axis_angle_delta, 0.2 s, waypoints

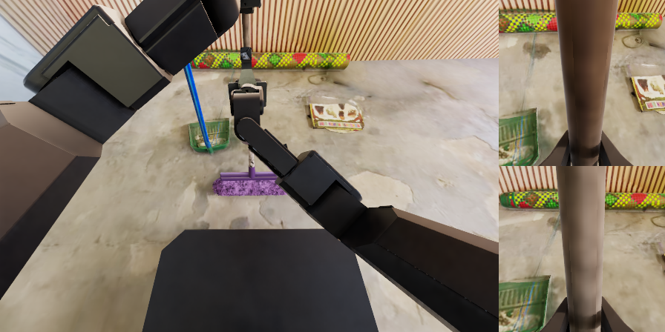R 685 28 505, 95 -2 -32, 0 -100 4, 18. L 742 35 676, 83 -20 -52, -17 -98 10, 18. Base. Camera 218 27 808, 50 0 -86, -1 -100 0

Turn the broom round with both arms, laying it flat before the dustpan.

right position: 0.3 0.2 -0.2; rotation: 0.94 -0.34 -0.03 1.3; gripper: 0.0
left position: 0.5 -0.3 -0.4; rotation: 1.00 -0.09 0.01 1.1; gripper: 0.0
base: 0.0 0.0 0.0
